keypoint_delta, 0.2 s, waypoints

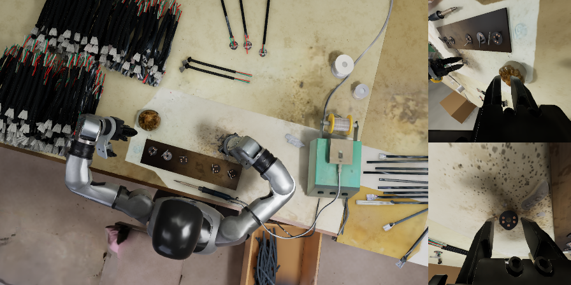R 32 1434 153, -21 95 23, -71 1 -70, 39. L -257 1362 176, 56 83 -1, -76 52 40, 13. Camera 1452, 0 99 10, 100 0 0

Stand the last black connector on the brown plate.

R497506501472501475527500529 L501500500496502502503497498
